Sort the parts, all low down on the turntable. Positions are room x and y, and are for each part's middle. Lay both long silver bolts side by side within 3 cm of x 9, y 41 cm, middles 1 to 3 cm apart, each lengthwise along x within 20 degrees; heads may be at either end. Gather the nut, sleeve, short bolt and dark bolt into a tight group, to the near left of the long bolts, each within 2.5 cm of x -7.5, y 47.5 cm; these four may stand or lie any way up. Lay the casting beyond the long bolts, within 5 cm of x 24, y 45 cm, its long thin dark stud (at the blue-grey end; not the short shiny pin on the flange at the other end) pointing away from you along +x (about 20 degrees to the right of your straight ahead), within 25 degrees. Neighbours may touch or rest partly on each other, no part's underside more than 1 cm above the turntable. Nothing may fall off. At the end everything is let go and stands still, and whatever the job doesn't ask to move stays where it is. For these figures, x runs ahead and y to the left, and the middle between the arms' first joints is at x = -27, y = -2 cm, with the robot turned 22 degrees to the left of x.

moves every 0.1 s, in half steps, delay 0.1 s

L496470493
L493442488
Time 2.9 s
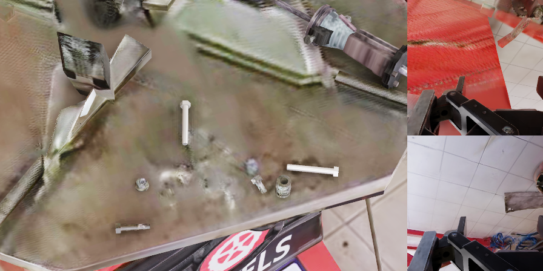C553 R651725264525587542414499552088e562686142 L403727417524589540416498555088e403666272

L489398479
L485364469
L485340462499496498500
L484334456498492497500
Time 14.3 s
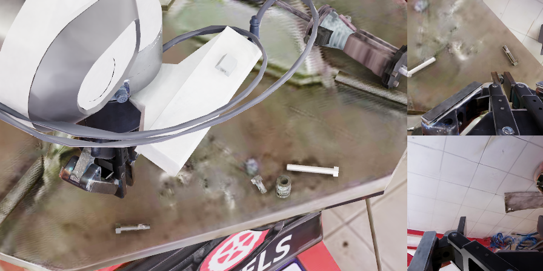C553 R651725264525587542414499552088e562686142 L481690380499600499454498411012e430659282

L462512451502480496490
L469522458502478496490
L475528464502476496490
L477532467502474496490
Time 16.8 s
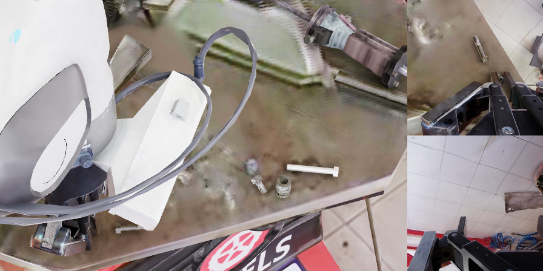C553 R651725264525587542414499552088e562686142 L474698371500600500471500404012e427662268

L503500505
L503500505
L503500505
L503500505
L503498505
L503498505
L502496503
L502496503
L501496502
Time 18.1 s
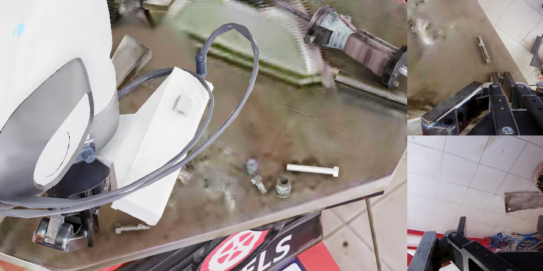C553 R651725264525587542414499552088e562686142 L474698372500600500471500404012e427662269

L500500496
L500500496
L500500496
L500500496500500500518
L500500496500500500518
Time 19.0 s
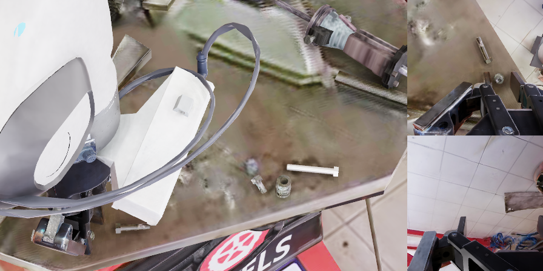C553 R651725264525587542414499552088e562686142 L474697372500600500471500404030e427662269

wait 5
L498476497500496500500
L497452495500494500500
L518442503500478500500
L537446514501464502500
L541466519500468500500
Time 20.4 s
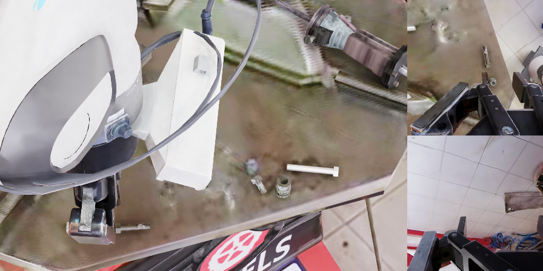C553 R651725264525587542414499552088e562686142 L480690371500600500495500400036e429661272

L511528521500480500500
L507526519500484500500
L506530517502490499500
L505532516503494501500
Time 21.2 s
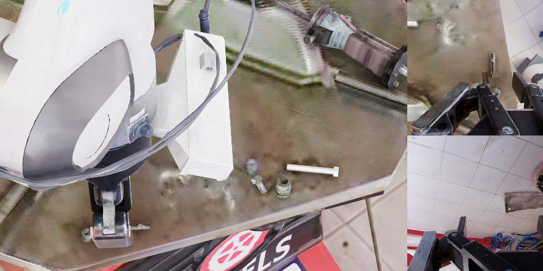C553 R651725264525587542414499552088e562686142 L482695372500600499506499400035e431661273

L502524511
L501520509
L501516509
L501514509
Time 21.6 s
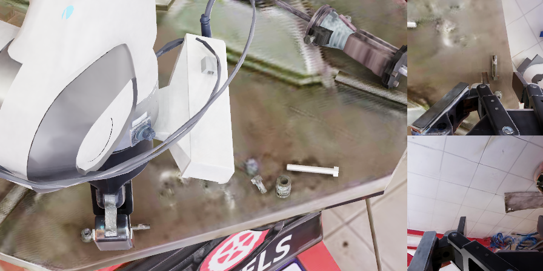C553 R651725264525587542414499552088e562686142 L482696373499600498506498400035e431661273

L501514509
L501514509
L500512504
L498508501
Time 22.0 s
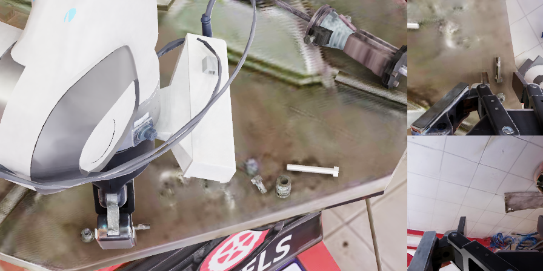C553 R651725264525587542414499552088e562686142 L482698374500600499507499400035e431661272

L498502497
L498498497
L498496497
hold
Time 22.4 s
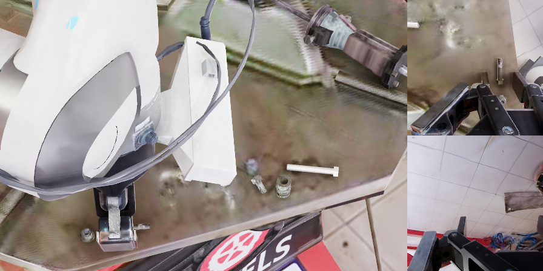C553 R651725264525587542414499552088e562686142 L482698374500600500508500400035e432661271

hold
hold
hold
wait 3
L501500502499500498465
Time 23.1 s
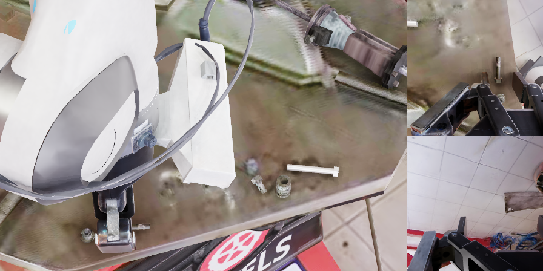C553 R651725264525587542414499552088e562686142 L482698373500600501508501400035e432661271

L501500502499500498465
L499500503499500498467
L499500503500502500483
L499500503500502500491
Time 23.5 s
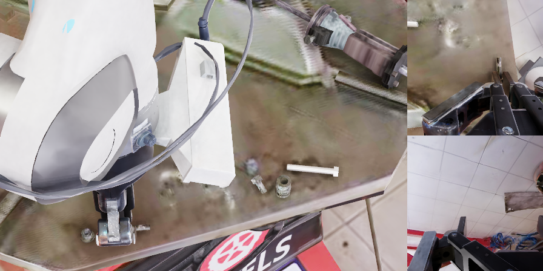C553 R651725264525587542414499552088e562686142 L482698373500600500508500400010e432661271

L499500503498502501491
L499500503498500501491
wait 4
L500484500498506501491
L499468498498510501491
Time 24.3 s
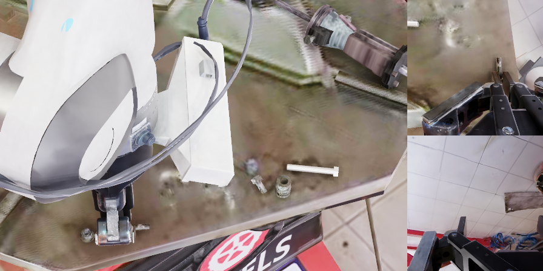C553 R651725264525587542414499552088e562686142 L482698374500600500507500400010e432661271

L491456501498526501491
L484448505498538501491
L473456510498546501491
L465466515499550503491
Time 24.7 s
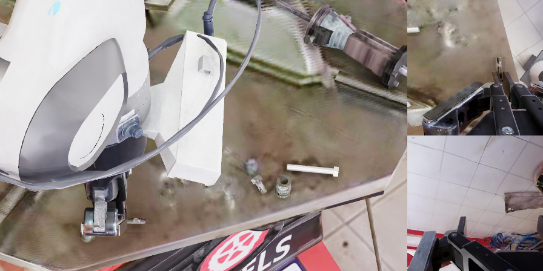C553 R651725264525587542414499552088e562686142 L480693374502600500491500400010e431661272

L461480517500552504491
L460488518502552506491
L464494514502552506491
L468496513503552508491
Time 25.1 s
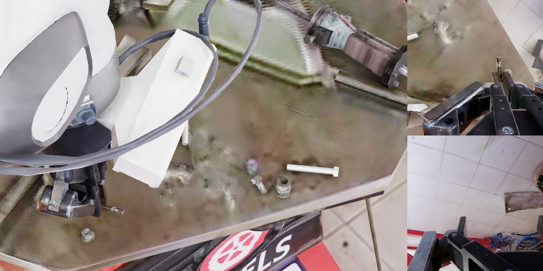C553 R651725264525587542414499552088e562686142 L476691376503600500468501405010e429660274

L473502510503552508491
L477506508503552508491
L484516505503536508491
L489520505503520508491
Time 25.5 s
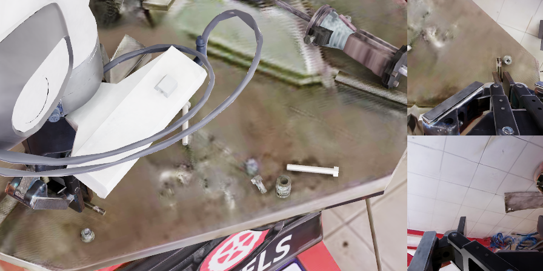C553 R651725264525587542414499552088e562686142 L472692378503600499444501417010e427660275

L492522503504510507491
L493520504504504507491
L490520504504502507491
L489518502506502506491
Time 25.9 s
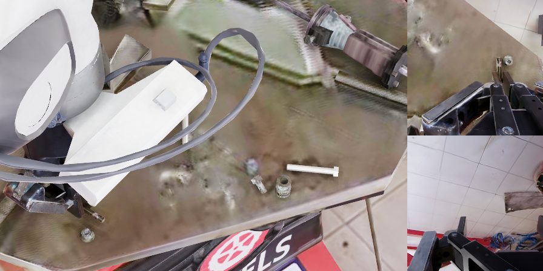C553 R651725264525587542414499552088e562686142 L472695378503600498440500420010e427660275

L489516502506502506491
L489512502506502506491
L490510499506502506491
L489506498506502506491
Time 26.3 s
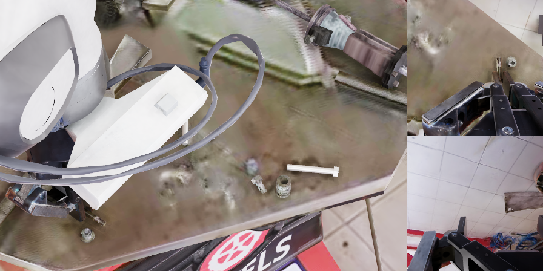C553 R651725264525587542414499552088e562686142 L472697378502600497440499420010e427660275

L489502498506502506491
L489500498506502506491
L489500498508502505491
L489500498508502505491
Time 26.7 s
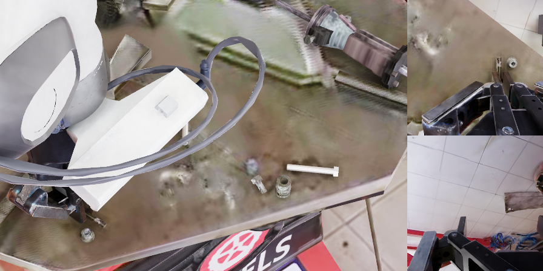C553 R651725264525587542414499552088e562686142 L472697378502600497439499421010e426660275

L491500496505500504491
L491498494
L494498494
L497498495
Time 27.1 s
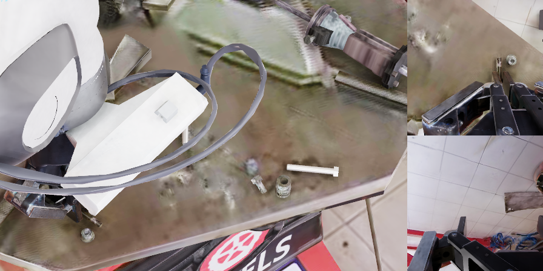C553 R651725264525587542414499552088e562686142 L471697378500600499439499421010e426660274

hold
hold
hold
hold
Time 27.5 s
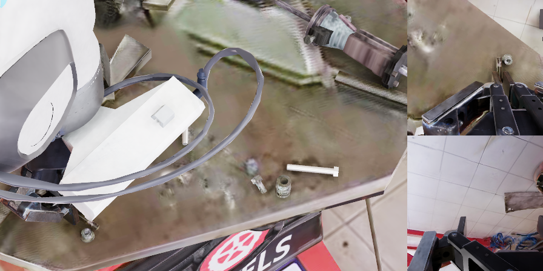C553 R651725264525587542414499552088e562686142 L471697378500600500439500421010e425661273

hold
hold
hold
hold
hold
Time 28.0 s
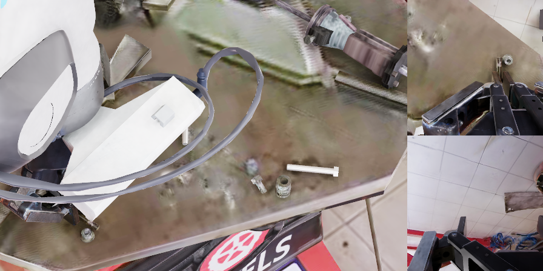C553 R651725264525587542414499552088e562686142 L471697378500600500439500421010e425661273

hold
L502500503500500500514
L502500503500500500512
L502500503500500500512
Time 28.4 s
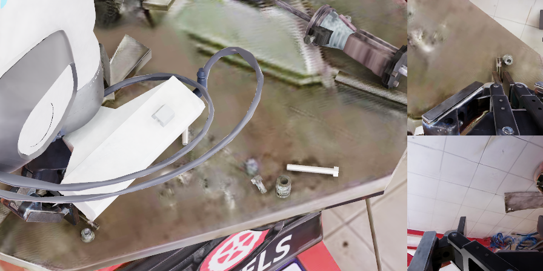C553 R651725264525587542414499552088e562686142 L471697378500600500439500421019e425661273

hold
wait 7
L500478500
L499456498500502500500
L527446505500508500500
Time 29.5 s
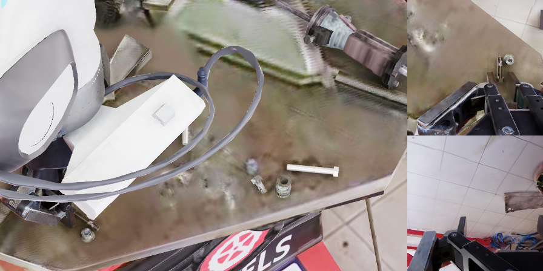C553 R651725264525587542414499552088e562686142 L471697378500600500439500421021e426661274

L553444509498514501500
L564456512497516502500
L581472515495518503510
L587484518494518502510
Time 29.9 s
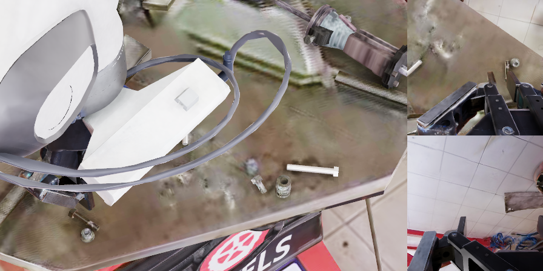C553 R651725264525587542414499552088e562686142 L479690380500600503434502425022e427659279

L588488520494518502509
L590490519494518502500
L593488519496516500500
L591488521496516500500
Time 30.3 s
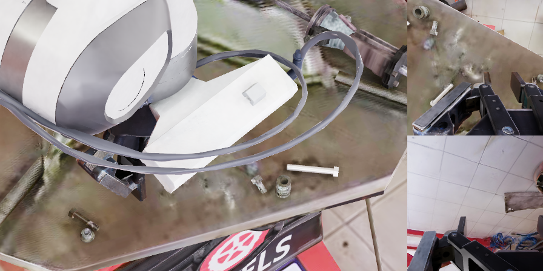C553 R651725264525587542414499552088e562686142 L493690383500600502428501431031e431658287

L587488521497516499500
L577488520497516499500
L564488519497516499500
L543488515498512501500
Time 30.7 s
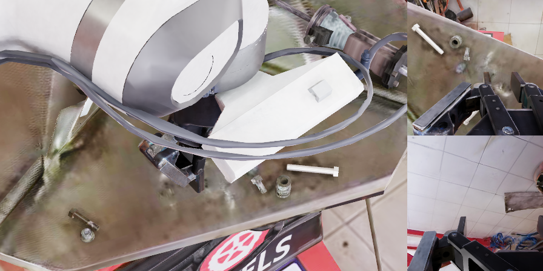C553 R651725264525587542414499552088e562686142 L506690385500600501422501437031e436658295

L532490513498512501500
L525490510498514501500
L521490508498514501500
L519490507499514503500
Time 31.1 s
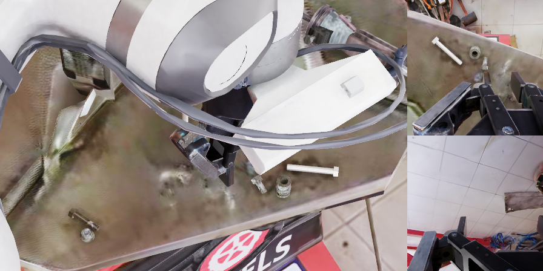C553 R651725264525587542414499552088e562686142 L511691386501600500420501440031e438658299

L511492507499514503500
L509494506499516503500
L509498506499518503500
L509500506499520503500
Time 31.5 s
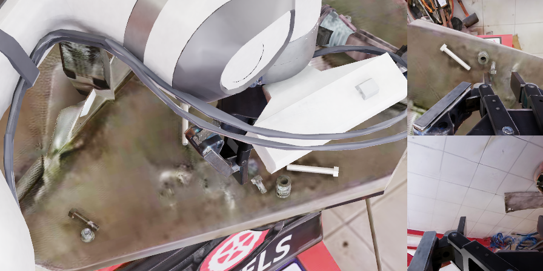C553 R651725264525587542414499552088e562686142 L514691387501600500417501444031e439658301

L506498506499516503500
L503496505500512500500
L500492507500510500500
L497490507500508500500
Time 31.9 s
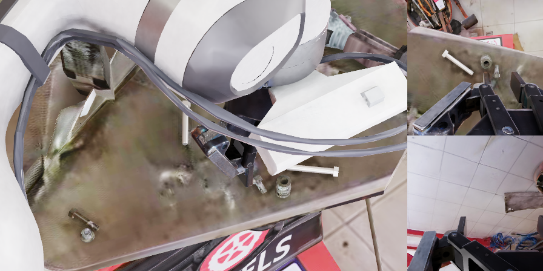C553 R651725264525587542414499552088e562686142 L515692387500600500415500448031e440658303

L497490507500508500500
L497490507500506500500
L496492505
L495494503
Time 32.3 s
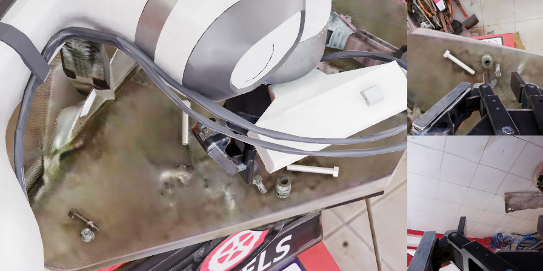C553 R651725264525587542414499552088e562686142 L515691387501600500413501450031e440659303

L494498502
L494500499
L494500499
L494500499
